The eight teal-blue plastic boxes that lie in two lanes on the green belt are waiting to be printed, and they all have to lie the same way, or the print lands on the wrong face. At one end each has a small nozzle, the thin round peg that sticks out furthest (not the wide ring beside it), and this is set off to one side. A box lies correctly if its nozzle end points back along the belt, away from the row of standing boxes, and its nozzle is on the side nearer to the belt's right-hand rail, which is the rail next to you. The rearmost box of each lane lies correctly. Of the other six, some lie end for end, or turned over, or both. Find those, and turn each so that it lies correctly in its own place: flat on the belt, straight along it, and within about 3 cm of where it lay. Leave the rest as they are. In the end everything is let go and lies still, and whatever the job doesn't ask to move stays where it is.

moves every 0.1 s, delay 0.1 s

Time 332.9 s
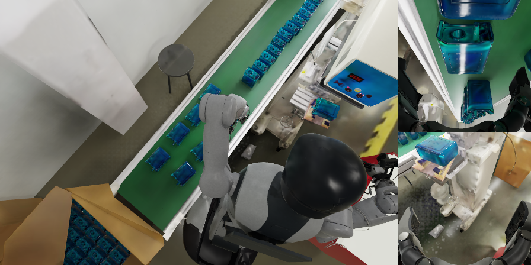C576 R715761292491531594600501509121e658785200 L560804356517596522417502556120e521671315

L497536498506501496500
L499531500504501497500
L502528504503500497500
L502520505502500498500
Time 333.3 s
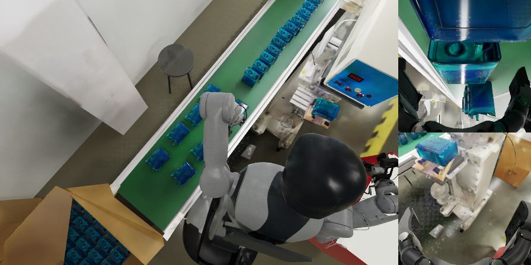C576 R715761292491531594600501509121e658785200 L561815358524592531418502557120e521679320

L502514502
L502507502
L501505501
L501502501501500500460
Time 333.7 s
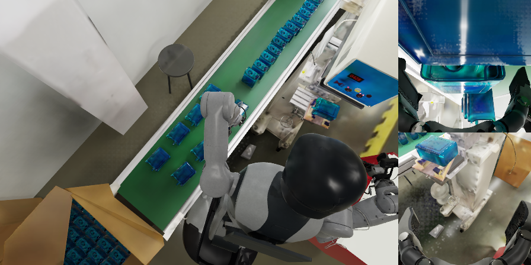C576 R715761292491531594600501509121e658785200 L562820359525592532418503557120e522684323

L501501500501500500460
L501501499500500500460
L500501499500500500460
L500501499500500500460
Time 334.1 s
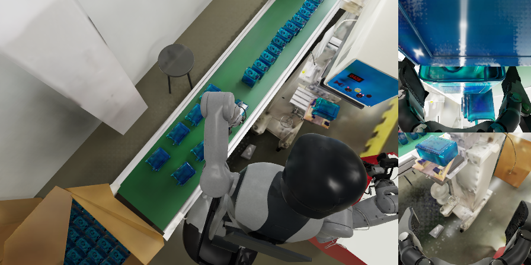C576 R715761292491531594600501509121e658785200 L562820359525591533418502557103e522684323

L500501499500500500460
L500489499
L500476500
L501463505495497496490
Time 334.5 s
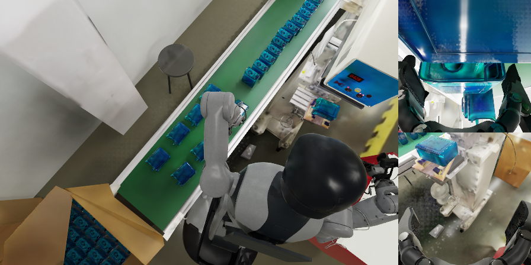C576 R715761292491531594600501509121e658785200 L562818358525591532418502557103e521682322

L501457508490494491490
L500460514489491490490
L500467516488489490490
L500474514487489491490
